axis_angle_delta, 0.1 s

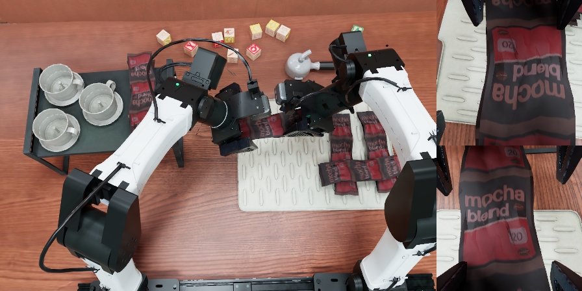R 353 -107 163, -2 63 -77, 100 1 -2, 59. L 346 -15 159, 5 -63 -78, -99 -10 2, 100. Camera 25 36 895, 35 2 -94, -3 -100 -3

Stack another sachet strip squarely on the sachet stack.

right rotation: -0.03 -1.00 -0.03 0.1; gripper: 1.8
left position: -0.6 0.2 0.1; rotation: -0.23 0.30 0.93 2.2; gripper: 10.0
